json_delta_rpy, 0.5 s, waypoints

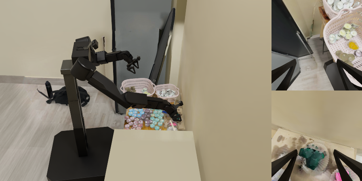R 684 -247 31, 66 2 -75, 4 -100 0, 89. L 438 301 161, 51 -26 -82, -45 -89 0, 99. Camera 133 -1609 1255, 13 82 -56, 99 -16 0

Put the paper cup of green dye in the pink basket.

{"right": {"position": {"x": -1.3, "y": -0.3, "z": -11.8}, "rotation": {"roll": -0.2, "pitch": 0.2, "yaw": 0.1}, "grip": 0.90}, "left": {"position": {"x": -0.1, "y": 0.2, "z": -0.3}}}
